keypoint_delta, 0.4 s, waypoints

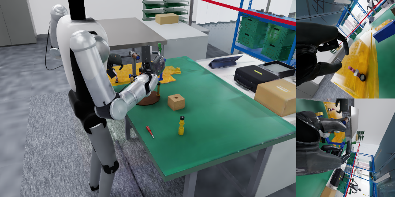R 12 442 1217, -40 -16 91, 89 -29 34, 30, tips 71 132 67, 40 132 143, 26 99 68, 2 107 72, -20 113 68. L -214 671 1531, 10 89 44, -99 12 -2, 27, tips 50 -125 89, 6 -129 146, -8 -97 68, -29 -99 69, -49 -97 67. Camera 768, 0 51 86, 100 0 0

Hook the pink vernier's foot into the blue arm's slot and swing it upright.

R500501500495502499504500502t499500499i500499500m500500500r500500500 L493512500495502497504501499t500500500i500500500l500500500
